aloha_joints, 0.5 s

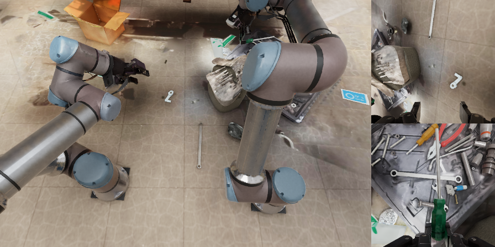R joints 92 -61 69 -94 -97 -97, 671 -209 208, -7 -11 -99, -98 -16 9, 21. L joints 67 -121 139 -143 -111 -44, 364 217 264, 36 -54 -76, -14 78 -62, 60. Camera -172 10 935, 46 2 -89, 7 -100 1
[1.171, -2.117, 2.421, -2.489, -1.940, -0.769, 0.68, 1.598, -1.066, 1.212, -1.642, -1.688, -1.689, 0.24]

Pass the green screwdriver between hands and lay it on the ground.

[0.975, -1.874, 2.685, -3.161, -2.009, -1.161, 0.52, 1.771, -1.009, 0.832, -1.020, -1.552, -0.943, 0.00]
